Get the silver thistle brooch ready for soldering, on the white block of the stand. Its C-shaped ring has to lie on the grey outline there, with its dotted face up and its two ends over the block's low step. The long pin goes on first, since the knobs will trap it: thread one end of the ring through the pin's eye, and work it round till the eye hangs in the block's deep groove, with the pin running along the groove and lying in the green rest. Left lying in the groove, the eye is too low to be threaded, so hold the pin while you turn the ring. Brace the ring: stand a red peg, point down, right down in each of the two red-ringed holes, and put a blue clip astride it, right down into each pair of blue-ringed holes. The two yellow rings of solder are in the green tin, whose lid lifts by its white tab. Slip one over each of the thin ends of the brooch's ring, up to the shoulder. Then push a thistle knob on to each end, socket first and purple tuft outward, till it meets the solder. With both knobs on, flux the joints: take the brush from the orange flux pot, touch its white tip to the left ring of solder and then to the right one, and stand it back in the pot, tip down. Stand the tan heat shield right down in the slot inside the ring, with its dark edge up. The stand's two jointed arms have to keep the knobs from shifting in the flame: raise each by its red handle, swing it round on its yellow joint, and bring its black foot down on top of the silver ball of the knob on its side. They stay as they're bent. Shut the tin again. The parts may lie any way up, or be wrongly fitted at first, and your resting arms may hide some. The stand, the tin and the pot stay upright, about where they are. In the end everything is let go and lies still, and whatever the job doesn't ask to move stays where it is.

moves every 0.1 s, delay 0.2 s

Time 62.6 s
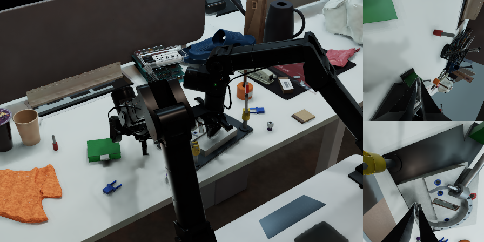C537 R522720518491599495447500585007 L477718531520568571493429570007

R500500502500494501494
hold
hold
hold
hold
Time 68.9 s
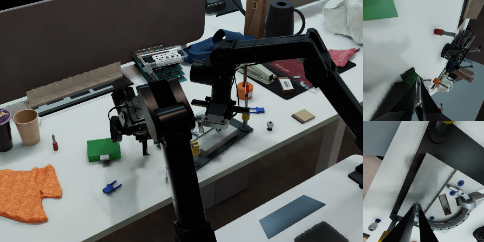C537 R529720527497600492404499527007 L477718531520568570493429570007

R500499494
R500500496
hold
hold
hold
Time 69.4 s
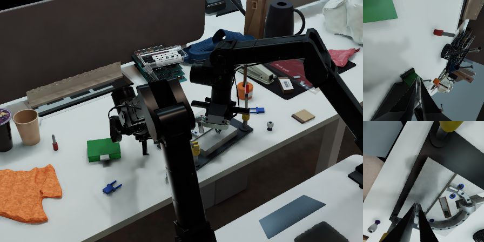C537 R529720525497599490403500525007 L477718531520568570493429570007

hold
hold
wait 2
R502500503501496500494
R503501505502491500494
R503501507502487500494
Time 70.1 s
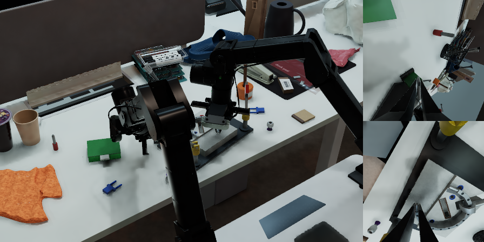C537 R529720525497599489403499523007 L477717531520568571493429570007

R504501508501486499494
R503500508501486499494
R502502507501486499494
R501502504500491499494 L499501499
R500502502500496500494 L499501499
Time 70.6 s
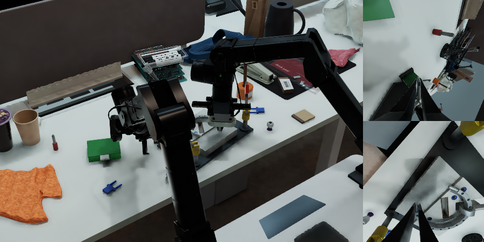C537 R530719528499599490400499503007 L477717532520567571493429570007

R500502501
R500502501 L499501499
hold
hold
hold
